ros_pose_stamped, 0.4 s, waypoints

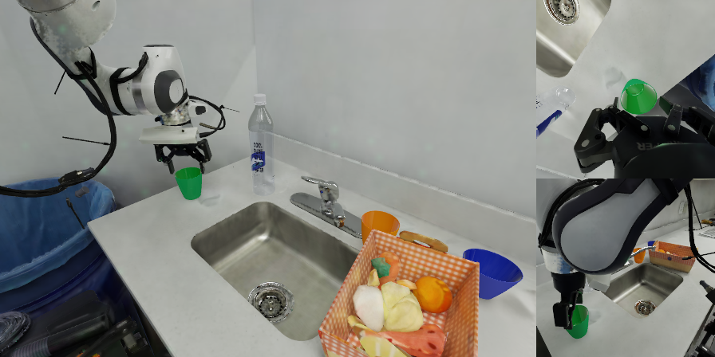R 523 355 232, 7 8 -99, -69 72 1, 88. Camera 193 -345 614, 60 64 -49, 72 -69 -3
pose: {position: {x: 0.5228, y: 0.3545, z: 0.2316}, orientation: {x: -0.374, y: 0.926, z: 0.022, w: 0.046}}
gripper: {position: 0.0876}

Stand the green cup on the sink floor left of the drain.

pose: {position: {x: 0.5247, y: 0.3568, z: 0.2122}, orientation: {x: -0.371, y: 0.927, z: 0.022, w: 0.046}}
